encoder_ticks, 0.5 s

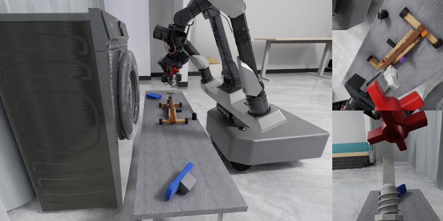R joints 39 119 -42 -64 45 -31, 285 40 527, 4 98 -19, 100 -4 -4, 19. L joints -28 89 -80 42 -27 -155, 297 114 633, -1 -65 -76, 79 46 -41, 28. Camera 451 1023 770, -12 -92 -37, -99 13 -1
2489,3397,1569,1316,2559,1701,19,1732,3062,1141,2527,1737,283,28

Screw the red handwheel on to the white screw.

2465,3382,1582,1295,2583,1692,0,1725,3071,1147,2519,1740,282,0
